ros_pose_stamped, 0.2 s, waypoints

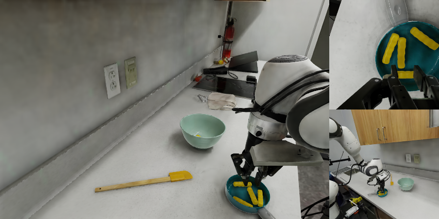R 430 80 43, -1 -1 -100, 79 61 -2, 30. Camera 367 553 482, 55 -69 -47, -78 -63 1
pose: {position: {x: 0.4303, y: 0.0802, z: 0.0426}, orientation: {x: -0.439, y: -0.898, z: 0.007, w: 0.003}}
gripper: {position: 0.0298}

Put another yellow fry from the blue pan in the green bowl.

pose: {position: {x: 0.4273, y: 0.0778, z: 0.0411}, orientation: {x: -0.430, y: -0.903, z: 0.004, w: 0.001}}
gripper: {position: 0.0297}
